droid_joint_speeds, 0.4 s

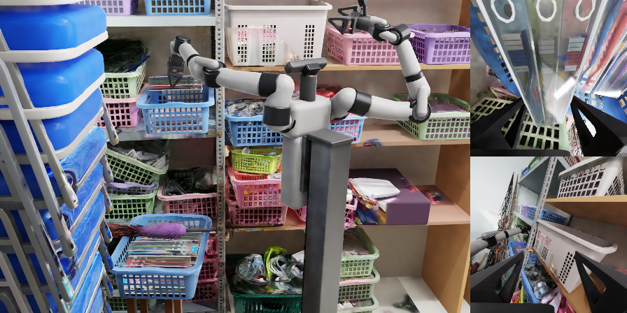R joints -152 128 -54 -132 119 53 -16, 103 -193 915, 88 43 20, 36 -88 31, 89. L joints -88 27 -42 -49 -22 -17 -87, 671 213 617, 36 6 -93, -84 46 -29, 72. Torso joints 706. Base. Camera -1287 1223 1061, 77 -53 -34, -57 -82 0

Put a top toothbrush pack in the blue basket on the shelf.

[0.00, 0.00, 0.00, 0.00, 0.00, 0.00, 0.00, 0.01, 0.05, -0.21, -0.07, 0.28, -0.08, -0.09, 0.09, 0.39, 0.000, 0.000, 0.000, 0.000]
